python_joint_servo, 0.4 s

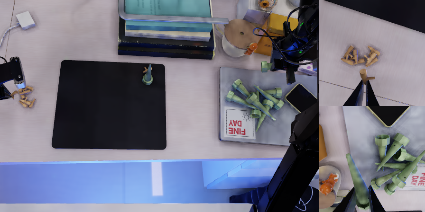R joints -14 125 124 -85 -4 81, 428 -388 126, 4 4 -100, -100 8 -4, 17. L joints 10 103 73 -54 20 81, 345 302 55, 10 -34 -94, -95 -31 1, 4. Camera 1 4 849, 38 -11 -92, -1 -99 11
right.servo_j([-0.250, 2.187, 2.159, -1.476, -0.061, 1.419])
right.gripper.move(0.017)
left.servo_j([0.177, 1.803, 1.271, -0.945, 0.353, 1.413])
left.gripper.move(0.004)

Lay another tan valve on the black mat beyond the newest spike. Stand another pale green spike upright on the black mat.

right.servo_j([-0.231, 2.080, 2.019, -1.384, -0.114, 0.743])
right.gripper.move(0.002)
left.servo_j([0.096, 1.823, 1.323, -0.988, 0.390, 1.386])
left.gripper.move(0.000)
